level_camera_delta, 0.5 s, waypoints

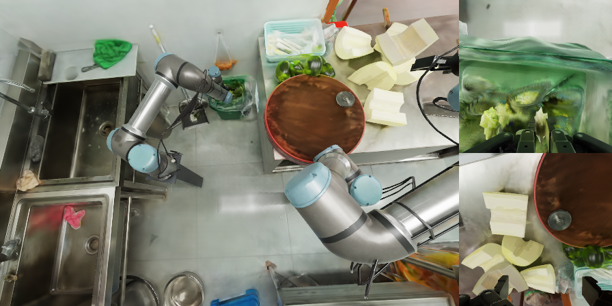R 586 550 406, 9 87 49, -99 1 15, 87. L -156 1357 863, 6 99 11, -100 7 -5, 16. Camera 980, -7 96 25, 100 7 0

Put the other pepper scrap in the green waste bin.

R500500500500500500501 L500503500500500500490
